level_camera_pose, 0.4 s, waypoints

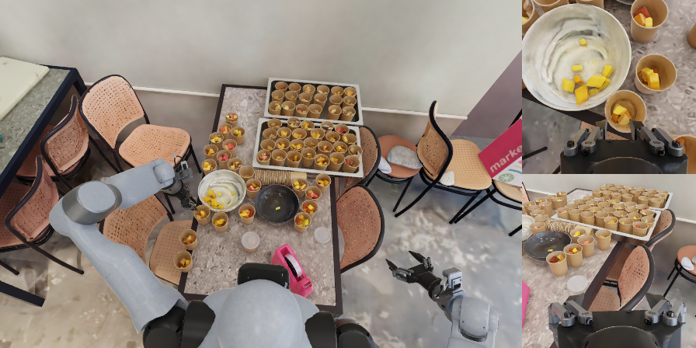R 486 1037 369, -24 60 76, 95 -1 31, 90. L -249 1181 629, 26 96 9, 29 1 -96, 33. Camera 1298, 2 83 56, 100 -2 0
R622759342476560576595499531090 L438795407526596509529501404033

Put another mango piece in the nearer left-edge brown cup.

L454806433535592519547500412032
